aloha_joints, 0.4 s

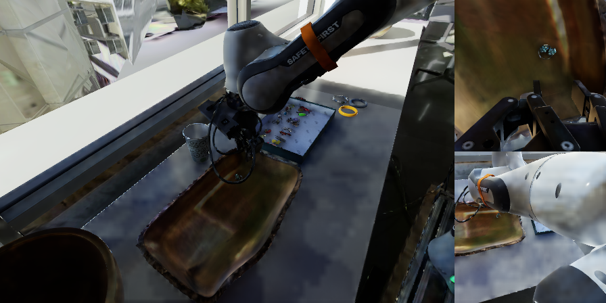R joints 32 14 -16 -121 3 134 118, 550 161 100, -1 -2 -100, 97 -25 0, 39. Camera 203 568 574, 54 -53 -66, -72 -69 -4
[0.556, 0.240, -0.273, -2.108, 0.052, 2.344, 2.065, 0.45]

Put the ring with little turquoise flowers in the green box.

[0.569, 0.278, -0.259, -2.095, 0.077, 2.377, 2.137, 0.44]
